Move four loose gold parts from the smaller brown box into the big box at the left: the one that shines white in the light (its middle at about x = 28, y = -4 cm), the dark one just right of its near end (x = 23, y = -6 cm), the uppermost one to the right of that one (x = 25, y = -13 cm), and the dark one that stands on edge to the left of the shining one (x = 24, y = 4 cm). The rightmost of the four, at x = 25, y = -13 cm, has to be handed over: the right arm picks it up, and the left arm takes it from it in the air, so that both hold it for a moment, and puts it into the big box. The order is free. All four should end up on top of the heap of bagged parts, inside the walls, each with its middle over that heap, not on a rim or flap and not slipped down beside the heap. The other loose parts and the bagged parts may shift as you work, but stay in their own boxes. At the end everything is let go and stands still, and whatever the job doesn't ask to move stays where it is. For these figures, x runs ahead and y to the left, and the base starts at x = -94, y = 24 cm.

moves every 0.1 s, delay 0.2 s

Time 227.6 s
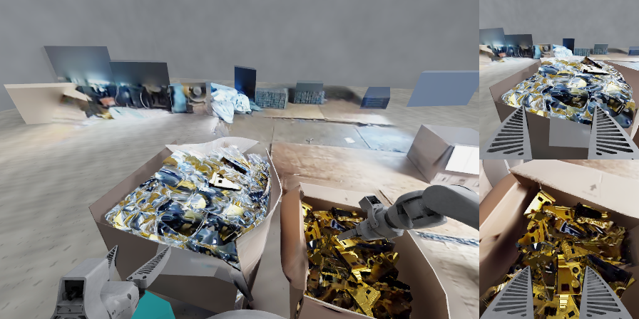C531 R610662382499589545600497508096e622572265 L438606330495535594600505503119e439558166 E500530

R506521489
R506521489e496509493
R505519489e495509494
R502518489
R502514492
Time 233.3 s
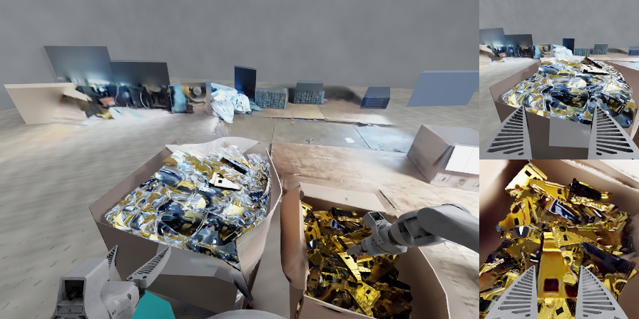C531 R619678377502591542599493510077e619577264 L438606330495535594600505503119e439559167 E500530

R500501498
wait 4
R494487505500499499490 L506496509500501501460
R489474509500497499490 L513493519501502502460
R487465515500495500490 L515489524502503502465
R492474512501497500490 L510492517501502501488
R491474514502494499490 L508492514502504503494
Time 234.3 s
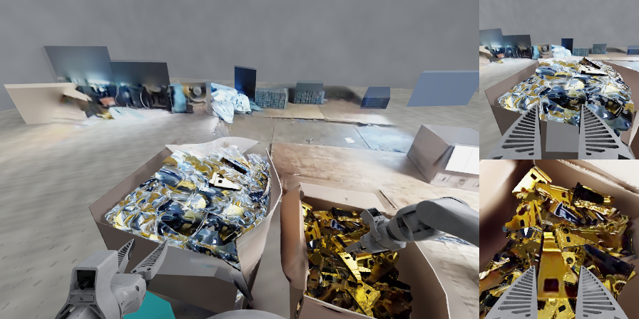C531 R616673378501592540599493513077e620575266 L441604334497534594600506501071e438564169 E500530

R488471515501490499490 L509493514503507505500
R488465518502488499490 L510494515503508506500
R493472516503492499490 L507497511501505504500
R493474515503493499490 L507496511501505504500
R488472515503490500490 L508494513502507506500
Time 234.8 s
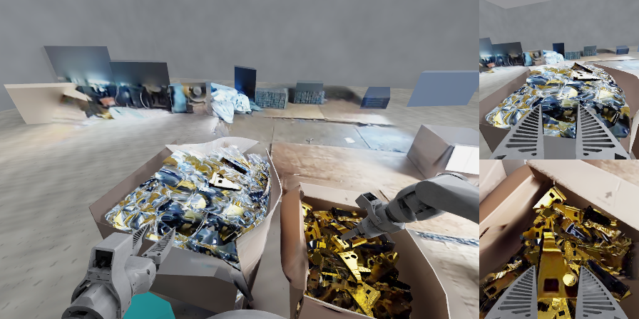C531 R609660383495591541596493527077e622570270 L446601341503531595599512493062e432572176 E500530

R486465519504489500490 L509494514502508506500
R492473516504492499490 L506497510501506504500
R490473517505492500490 L506496510501506504500
R485471517506491501490 L509496512501507505500
R484466520507490500490 L511495514502508506500
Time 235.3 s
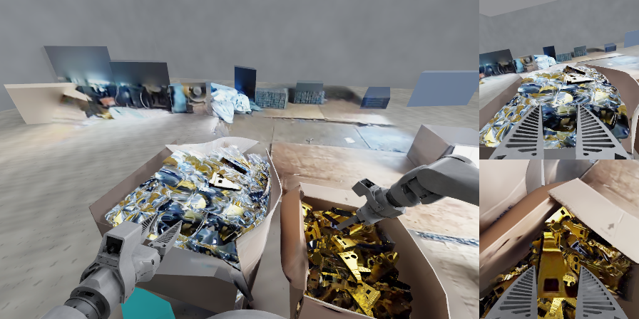C531 R604648387488590543591492541077e624565273 L450598347511529595596521482062e425578182 E500530

R489477514505492500490 L507496511501505504500
R487476514505492501490 L506496511501505504500
R483472515506491501490e499500503 L507495512501507505500
R481467518507490501490e498501503 L508494514501508506500
R484484509504493501490 L507496510501505504500
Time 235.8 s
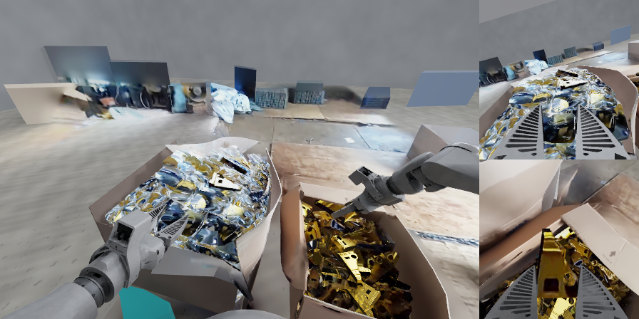C531 R596635393480585548584490554077e625561273 L455596353520528594592529472062e418582190 E500530

R483482510505493501490 L507496510501505504500
R479474514507490502490 L508496512500507505500e479502524
R477469517508489502490 L508494514500508506500e476502529
R486478513506493501490 L507496510500506504500
R484479511506493501490e496505504 L506496509501506504500
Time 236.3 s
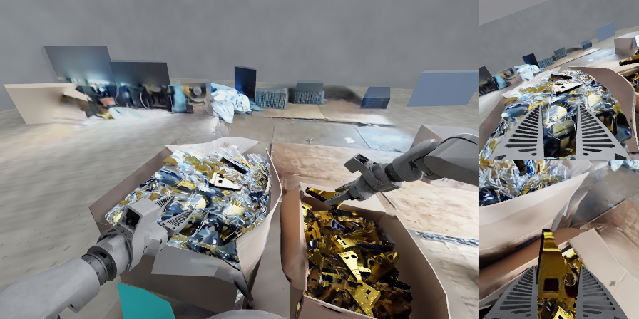C531 R587624398469580551575487565077e625561274 L459594358528529591585537462062e409584200 E500530

R479476512507491502490e495507505 L507496511500507505500
R472480510506490503490 L509494513501508506500
R481485508505493501490 L505495510501505504500
R480481509506493501490 L505496509500505504500
R474479509507491502490 L507496510500507505500
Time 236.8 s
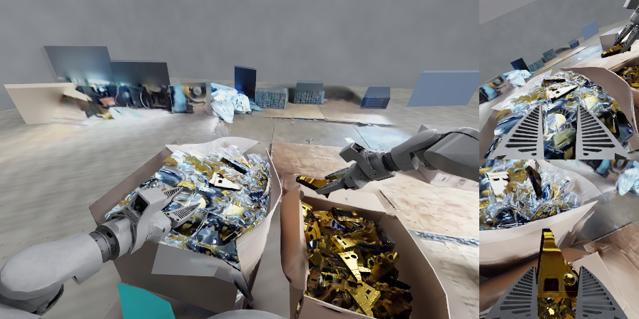C531 R577613402459574554566483573077e624562276 L463592363536531588577544453062e401584212 E500530

R470476510508490502490 L507495512501508506500
R480483508506493501490e493508507 L505495509501505504500
R478484507506493500490e492509507 L505494509501506504500
R470486505506491501490 L507496509500508505500
R465482505507490501490 L507494511501508506500
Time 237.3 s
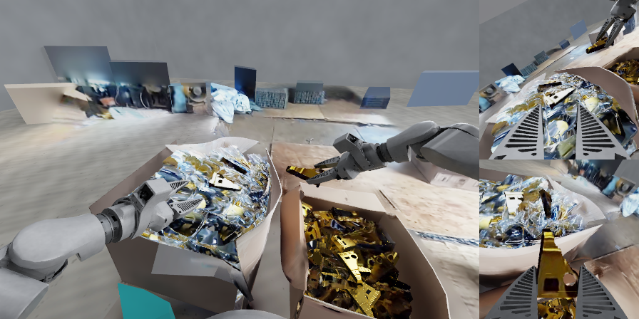C531 R566604406450567555556476579077e622563278 L466590367542534584568550446062e395582222 E500530

R476485505506493500490 L505494508501505504500
R475487503507493500490 L507495507501506504500
R468486503508491499490 L508497508501508505500
R463486502508490499490 L508495510501508505500
R473487502506493499490 L506496507500506503500
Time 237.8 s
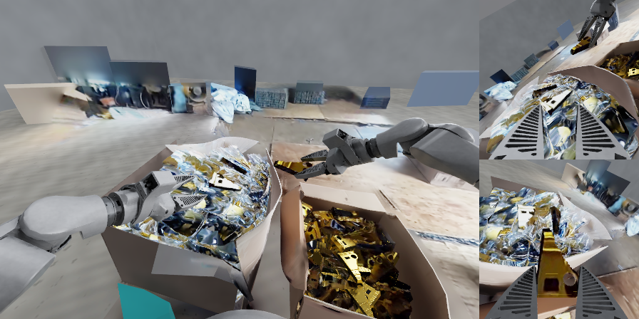C531 R553598407442561554545468583077e619565281 L469589371549538579556555439062e390578231 E500530

R473489501506492498490 L506495508501506504500
R467489499508490497490 L508496508501508505500
R462486499509490497490 L507495509502509506500
R474490500506494498490 L504495507501505504500
R474491499507493498490e491507506 L505496507501506504500
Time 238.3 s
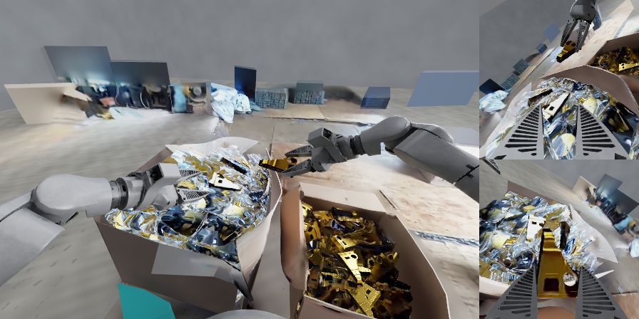C531 R538594406437557552531457585077e616567284 L473588375555541572544560433062e386573241 E500530

R467493497509491495490e489508507 L507497508501508505500
R462495494508490495490 L506494510502508505500
R461496492508490494490 L507494511502509505500
R463494493510490493490 L508494511502510506500
R467494494509491494490 L506492511503509506500
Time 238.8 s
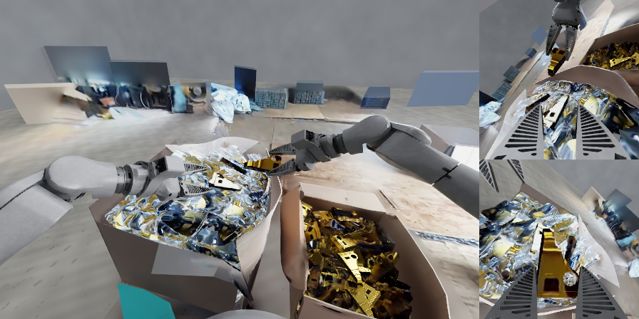C531 R524593404434556550516446583077e612570288 L476587378560545566530564429062e384567250 E500530

R472494495505494496490 L507491513502505503500
R476495496503497498490 L507493514501502501500
R481497497 L506494513501501501500
R485499497502499499490 L504496511
R488499498 L503496509501500501500
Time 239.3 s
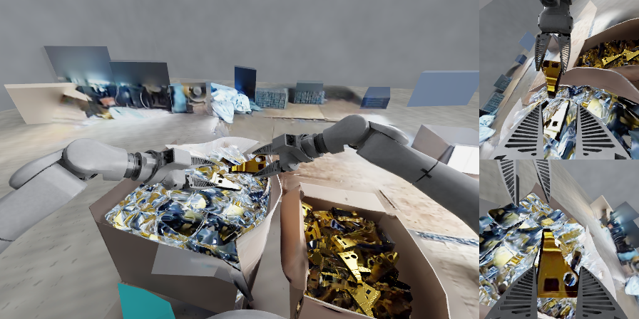C531 R510592400433557548503438579077e608571291 L481586383565548560518566427062e384563260 E500530

R490498499 L503497507
R492498500 L502498506
R493498500502499499490 L501499505500501500500
R493498500 L501500505
R493497500 L502499504
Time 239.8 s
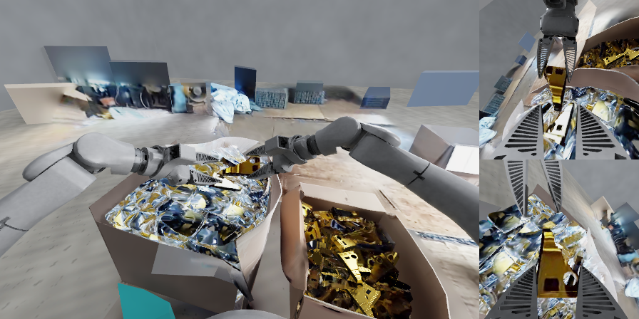C531 R506593399433557548502437578077e607572292 L483585386565548559517567428062e385563265 E500530

R493498500 L503499504
R495498500 L502499503
R497497501 L500499502
R498498502
R499498502
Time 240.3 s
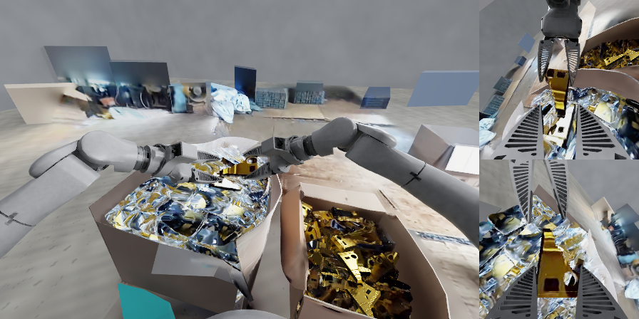C531 R503593398433557548501437578077e606572292 L484584388565547559516567428062e385563267 E500530

R499498502
R500498502
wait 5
L507506507499500501500
L512511513
L511506516500500500500
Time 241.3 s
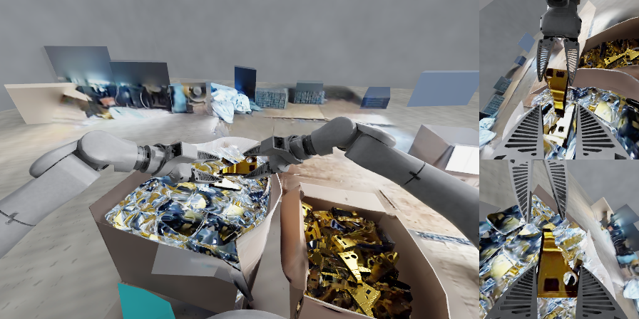C531 R503593398433557548501436577077e606572293 L485586388565548559516567427062e386563268 E500530

L505501510
L505499508
L507502508
L508502507
L507500506
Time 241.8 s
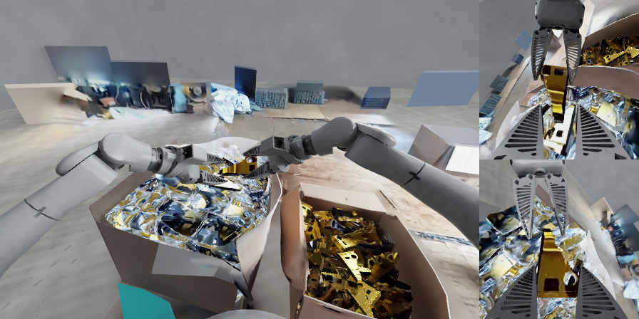C531 R503593398433557548501436577077e606572293 L489590393565550558515566426062e389564274 E500530

L506500505
L504500505
L504500505
L504500504
L504500504
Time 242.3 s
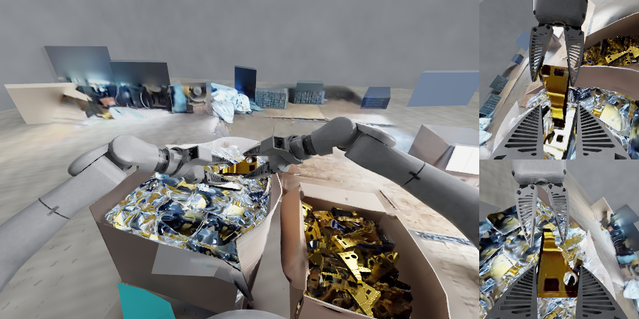C531 R503593398433557548501436577077e606572293 L491592395565550558515566426062e391566276 E500530

L503499503
L502498502
L501498501
L501498501
L501498501
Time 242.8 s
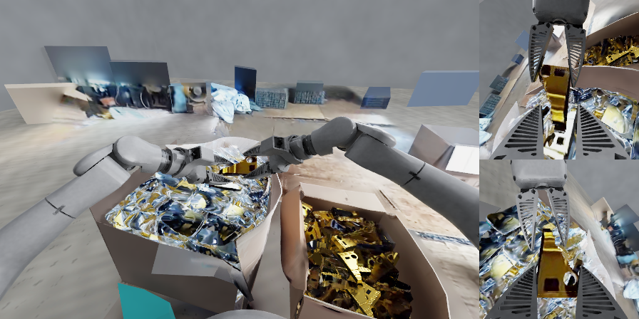C531 R503593398433557548501436577077e606572293 L493593396565550558515566427062e391566278 E500530

hold
hold
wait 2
L500500500499500500460
L500500500499500500460
L499500500500500500460
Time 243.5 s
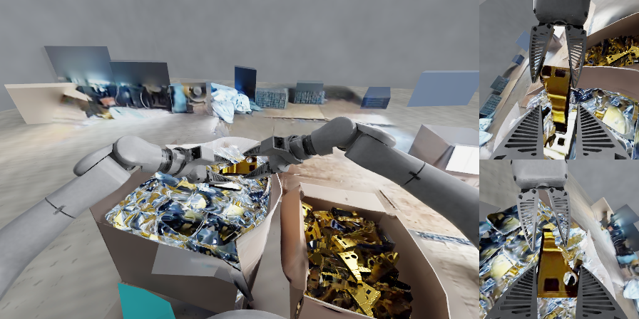C531 R503593398433557548501436577077e606572293 L493592397565549558515566427052e391566278 E500530

L500501499499500500464
L500501498499500500464
L500501499499500500464
hold
hold
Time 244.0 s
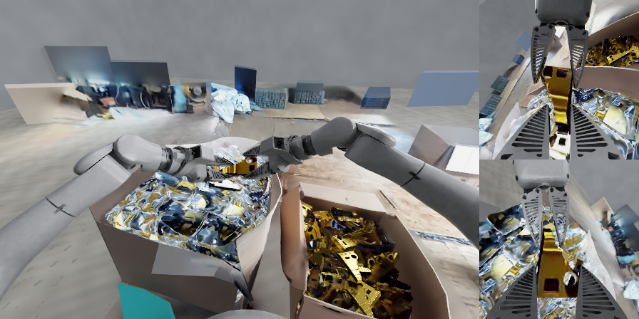C531 R503593398433557548501436577077e606572293 L493592397565549558515567427037e392566278 E500530

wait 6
R500500500500500500519
R500500500500500500519
R500500500500500500517
L500500500500500500465
L500500500500500500465
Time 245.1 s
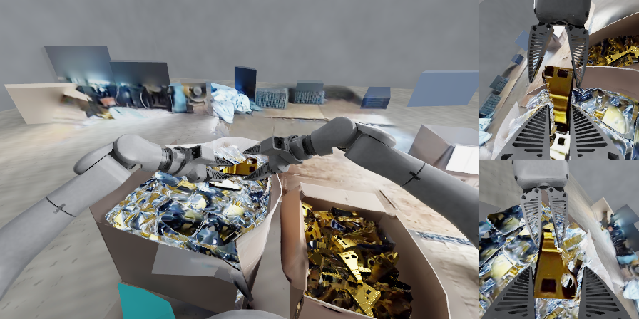C531 R503593398433557548501436577091e606572293 L493592397565550558515566426035e392566278 E500530

L500500500500500500465
hold
R513495495 L491500504
R526490490 L481500508
R531492486 L477498510
R534505488495504499500 L477499511500498499490
R534514490491507499500 L478499512499496498490
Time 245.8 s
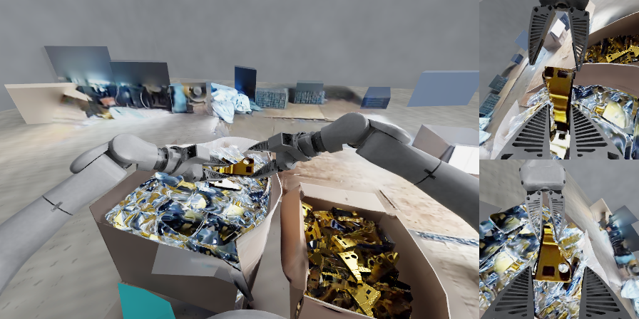C531 R508589397433556549501435576093e609570290 L490593398565550557515565426035e391565278 E500530

R531517492490507500500 L480501510498496498490
R530518493489509501500 L482502509497495497490
R531522492486511501500 L483502510495493496490
R521517493490508500500 L488502507496494497490
R521516493490508501500 L488500508497494497490
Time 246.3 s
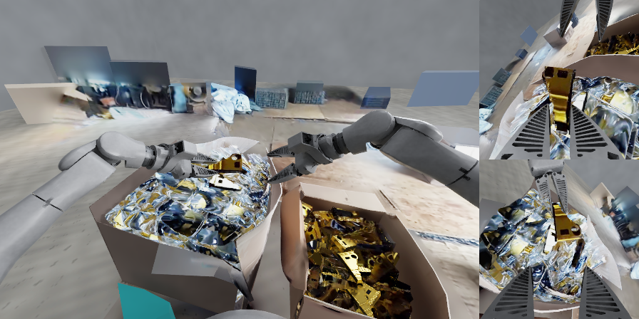C531 R525593393439563548512447584093e616567284 L478593404562550560523562425035e390564277 E500530

R525520491487510503500e502504493 L485500510496493496490
R522519493490508502500e500505494 L488501509497494497490
R519523490489507503500 L488500510497494497490
R523525489487509504500 L484499512496493496490
R522521492490508503500 L486498511497494497490
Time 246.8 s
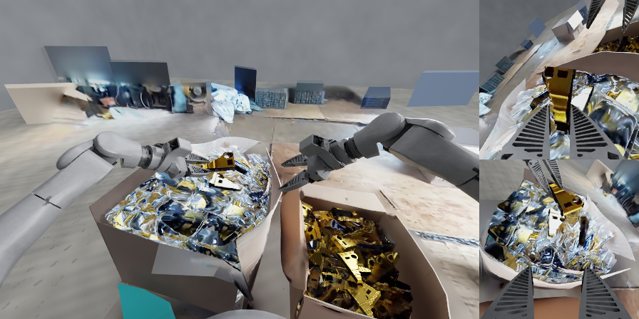C531 R536600391444569545526463589093e618567282 L472594408559551563535554424035e391565277 E500530

R521522491490508503500 L486499511497494497490
R525525490488509504500 L484500513496493496490
R522522492489508504500 L485499512497494497490
R521523491489508504500 L485499512497494497490
R524526489488509504500 L483500514496493497490
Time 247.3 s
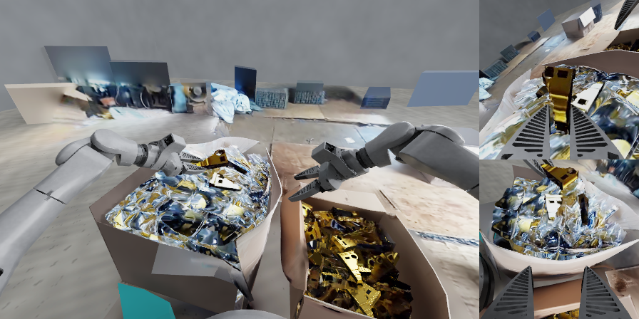C531 R547609388445574540540481590093e619568279 L465595414555553565546546424035e392565279 E500530

R522524490490508503500 L485500513496494497490
R521524490490508504500 L487501512496494497490
R523526489489509505500 L485503512496493497490
R522525489489509504500 L487502511496494497490
R521525489490509503500 L487502512496494497490
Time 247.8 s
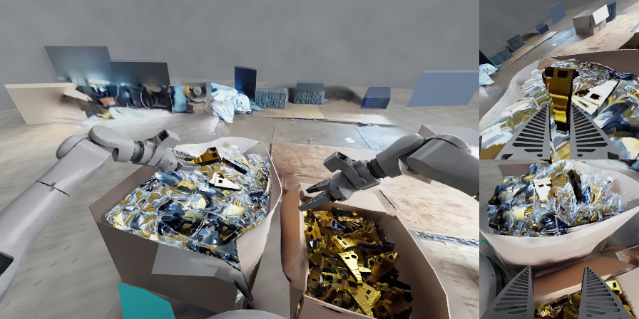C531 R556618385446576536552497585093e620569277 L457596419550555567555539426035e393565282 E500530

R522527488489509504500 L486502513496494497490
R521527489490509504500 L487502511496494498490
R520527489490509503500 L487503511496494498490
R521528488490510503500 L486503512496493498490
R520527488491510503500 L486503512497493498490
